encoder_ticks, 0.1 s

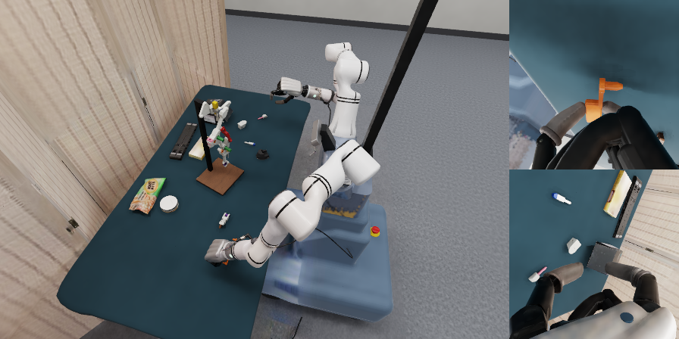R joints 12 -71 -11 -100 -100 109 -37, 307 -312 247, 71 15 -69, 62 32 72, 25, tips 14 95 119, 4 120 150, -8 77 94, -25 82 78, -43 76 77. L joints -39 -60 6 -84 83 28 -16, 325 382 39, -35 -51 -79, 93 -14 -33, 16, tips 17 96 113, 44 112 139, 34 76 79, 51 74 70, 61 81 51. Camera 133 785 1053, 15 -63 -76, -97 -24 0
2184,1237,1919,908,909,3287,1625,25,14,95,119,4,120,150,-8,77,94,-25,82,78,-43,76,77,1606,1367,2120,1096,2993,2368,1860,16,17,96,113,44,112,139,34,76,79,51,74,70,61,81,51

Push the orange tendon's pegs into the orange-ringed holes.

2193,1159,1951,959,858,3292,1517,33,14,95,119,4,119,150,-8,77,94,-25,82,78,-43,76,77,1423,1351,2112,1107,2979,2161,1785,0,17,96,113,44,112,139,34,76,79,51,74,70,61,81,51
